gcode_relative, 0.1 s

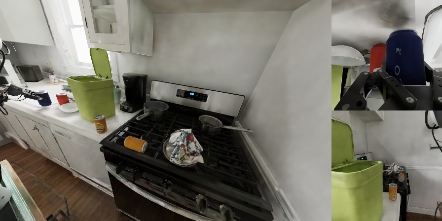R 372 577 81, 78 -15 -61, 20 98 2, 65. Camera 139 -589 438, 82 37 -44, 46 -88 10

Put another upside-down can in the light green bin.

G91 G1 X5.8 Y-15.7 Z19.6 A1.2 B1.4 C-0.9 S25.8
